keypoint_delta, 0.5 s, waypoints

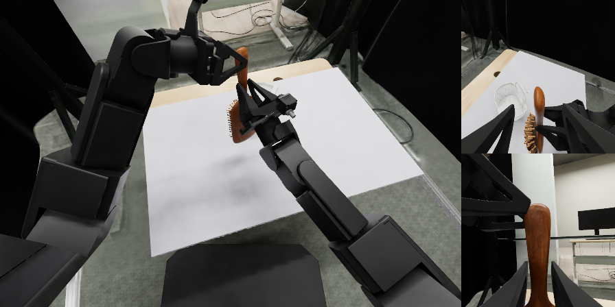R 25 319 344, -47 -39 79, 84 7 54, 26. L -1 255 352, 81 39 44, 55 -22 -81, 55. Base. Camera 572, -2 87 49, 100 2 0

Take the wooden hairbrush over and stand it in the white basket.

R500500500522502514478498486 L518509509493504509505499491 B500500500
